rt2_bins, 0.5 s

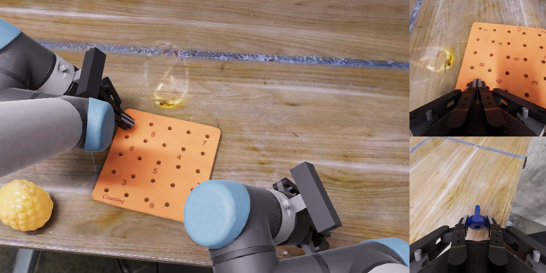R 364 -168 86, 24 -59 -77, -92 -38 1, 31. L 554 196 38, 2 -57 -82, -100 -4 0, 1. Camera 152 1 752, 47 4 -88, 8 -100 0

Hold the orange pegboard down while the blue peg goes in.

0 128 128 132 128 128 128 255 128 128 127 128 128 128 255
